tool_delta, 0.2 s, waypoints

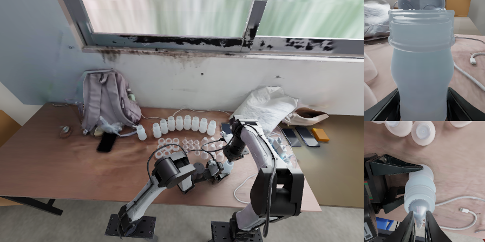R 238 662 351, 0 100 -2, 96 1 28, 14. L 229 764 347, 96 8 28, 28 0 -96, 49. Camera 799, 0 74 68, 100 0 0

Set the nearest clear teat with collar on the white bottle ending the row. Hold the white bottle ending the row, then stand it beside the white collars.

R500500499500500500511 L500500500500500500458
